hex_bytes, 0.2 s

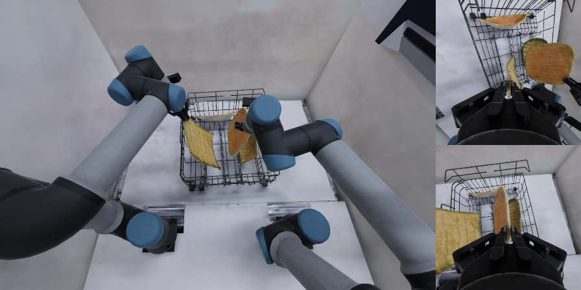R 124 593 440, 3 90 44, 100 1 -8, 9. L -146 598 514, 39 91 -12, 91 -41 -11, 9. Camera 934, 0 85 53, 100 1 0

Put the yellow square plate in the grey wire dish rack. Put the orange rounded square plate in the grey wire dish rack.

7D87D88877D17F37E9FFD80A7E98978257E582FFFF
